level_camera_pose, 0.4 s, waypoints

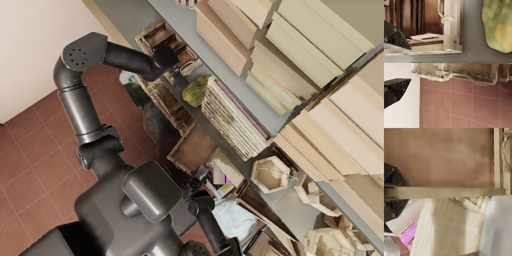R 70 1355 144, 33 81 49, 82 2 -58, 16. L -152 993 588, -28 90 34, -77 0 -63, 46. Camera 1531, 0 96 28, 100 0 0
R517839286533581549582502442016 L462748397472590534423500437046

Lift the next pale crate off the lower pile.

R517822269515581557597500474000 L462748397472590534423500437047
